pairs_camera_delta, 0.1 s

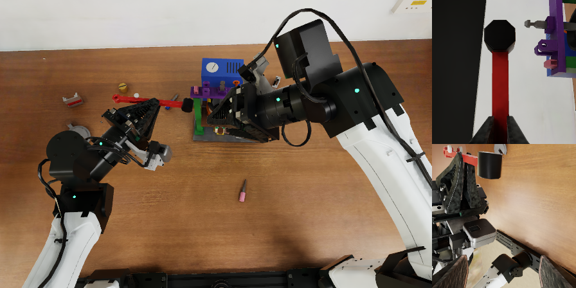R 11 -36 504, -78 19 60, 63 30 72, 52. L -127 -79 566, 61 -73 31, 4 42 91, 12. Camera 787, 1 -37 -93

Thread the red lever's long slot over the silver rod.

R: position x=+0 y=+2 z=+3 rotation rx=-0.9 ry=+0.1 rz=-0.2 | L: position x=+12 y=+27 z=-12 rotation rx=+6.5 ry=-2.1 rz=+5.2 grip=-12
